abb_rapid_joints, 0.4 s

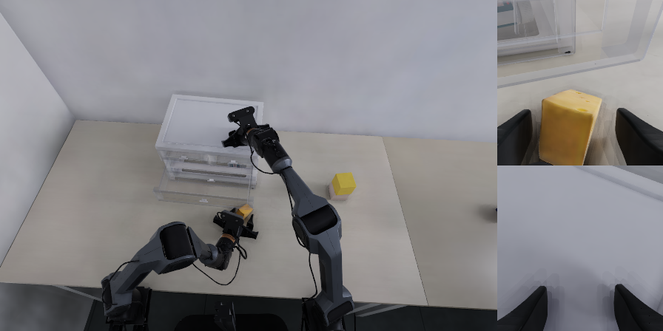R joints 22 119 -113 1 40 0, 513 -7 243, 64 36 -67, 49 -87 0, 50. L joints -69 129 -48 -52 -57 12, 308 -32 21, 86 -30 -41, -32 -95 0, 63. Camera -105 -49 1016, 53 0 -84, 5 -100 3
T_ROB_R: MoveAbsJ [21.9,119.1,-112.9,0.7,40.0,-0.2], vmax, fine, tool0;
T_ROB_R: g_MoveTo 49.7;
T_ROB_L: MoveAbsJ [-69.1,129.1,-47.8,-52.0,-57.0,12.1], vmax, fine, tool0;
T_ROB_L: g_MoveTo 63.4;

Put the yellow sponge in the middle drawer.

T_ROB_R: MoveAbsJ [21.9,120.0,-112.5,1.1,41.0,-0.8], vmax, fine, tool0;
T_ROB_R: g_MoveTo 50.3;
T_ROB_L: MoveAbsJ [-68.7,129.3,-48.2,-52.3,-56.0,13.2], vmax, fine, tool0;
T_ROB_L: g_MoveTo 64.1;
